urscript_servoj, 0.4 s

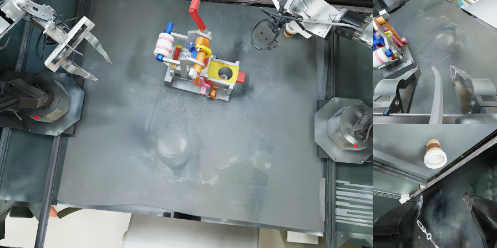R joints -36 1 17 -32 75 -68, 294 -257 166, 41 -32 -85, 72 69 8, 58. L joints 68 -38 52 -48 83 -64, 62 264 206, -34 -67 -66, -80 58 -17, 47. Camera -196 22 919, 19 1 -98, 9 -100 1
servoj([-0.6302, 0.0179, 0.3008, -0.5563, 1.3165, -1.1823]) # right
rq_move(7) # right
servoj([1.1856, -0.6566, 0.9026, -0.8395, 1.4530, -1.1190]) # left
rq_move(51) # left

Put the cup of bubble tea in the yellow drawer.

servoj([-0.6629, 0.0843, 0.3100, -0.5343, 1.2948, -1.2036]) # right
rq_move(3) # right
servoj([1.1719, -0.6473, 0.8760, -0.8203, 1.4500, -1.0914]) # left
rq_move(50) # left
